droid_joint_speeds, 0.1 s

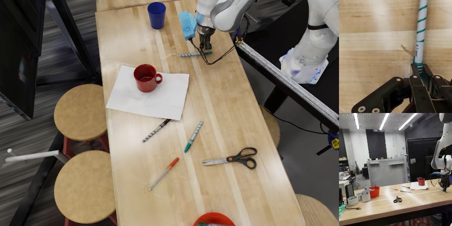R joints -22 4 -30 -152 17 153 147, 255 -321 14, 6 9 -99, -56 -82 -10, 12. Camera 863 129 896, -30 -33 -89, -74 67 0

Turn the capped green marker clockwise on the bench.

[0.02, -0.01, 0.00, -0.02, 0.01, 0.04, 0.23, 1.00]
